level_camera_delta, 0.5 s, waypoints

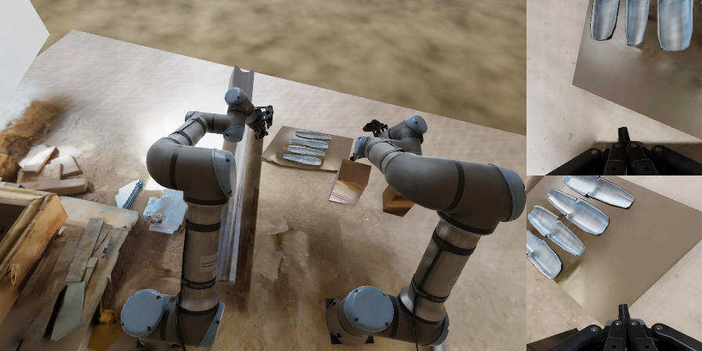R 413 993 782, -47 86 17, 82 36 45, 0. L 37 1001 930, 40 88 23, -6 28 -96, 1. Camera 1063, 2 82 57, 100 -3 0

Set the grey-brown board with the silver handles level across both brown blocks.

R492524500499500500560 L507523497500500500499
